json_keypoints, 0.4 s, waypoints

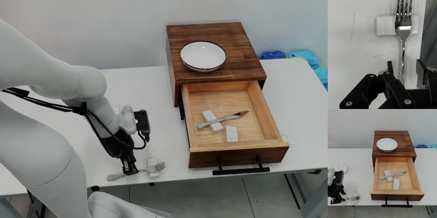R 243 186 53, 12 -17 -98, -84 -54 -1, 40. Camera -179 -82 863, 63 24 -74, 36 -93 0
{"arm": {"points": [228.5, 206.6, 170.1, 268.3, 202.1, 53.1, 217.9, 169.8, 52.5]}}

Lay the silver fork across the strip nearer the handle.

{"arm": {"points": [226.6, 206.1, 137.2, 262.9, 199.8, 19.8, 216.8, 170.1, 19.9]}}
